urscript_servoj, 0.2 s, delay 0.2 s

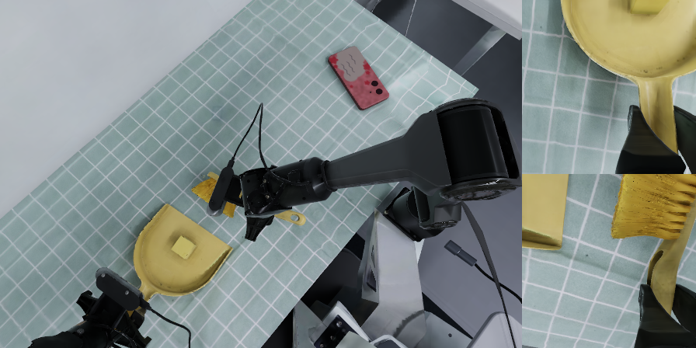R joints 46 100 -60 -8 54 28, 228 -91 65, 5 -7 -100, 40 -91 9, 22. L joints -2 94 -46 -28 45 97, 273 217 60, 7 -32 -95, -98 -17 -1, 29. Camera 145 5 751, 19 -20 -96, -72 -69 0
servoj([0.8094, 1.7494, -1.0545, -0.1405, 0.9423, 0.4896]) # right
rq_move(198) # right
servoj([-0.0264, 1.6385, -0.8074, -0.4957, 0.7859, 1.6945]) # left
rq_move(182) # left

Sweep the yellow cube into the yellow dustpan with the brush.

servoj([0.6909, 1.6255, -0.9243, -0.0931, 0.8589, 0.3364]) # right
rq_move(255) # right
rq_move(255) # left
